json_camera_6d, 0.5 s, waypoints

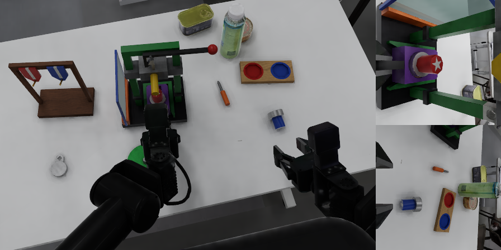R 227 53 830, -25 -41 88, 94 -30 13, 49. L -70 -4 929, -8 -51 85, 99 -9 4, 12. Camera 900, 0 -39 -92
{"right": {"position": [0.227, 0.053, 0.830], "rotation": [-0.213, -0.859, -0.466, 0.944, -0.304, 0.127], "gripper": 0.049}, "left": {"position": [-0.070, -0.004, 0.929], "rotation": [-0.055, -0.854, -0.518, 0.995, -0.090, 0.043], "gripper": 0.012}}

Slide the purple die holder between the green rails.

{"right": {"position": [0.227, 0.053, 0.830], "rotation": [-0.213, -0.859, -0.466, 0.944, -0.303, 0.127], "gripper": 0.050}, "left": {"position": [-0.072, -0.018, 0.935], "rotation": [-0.057, -0.853, -0.519, 0.995, -0.093, 0.043], "gripper": 0.000}}
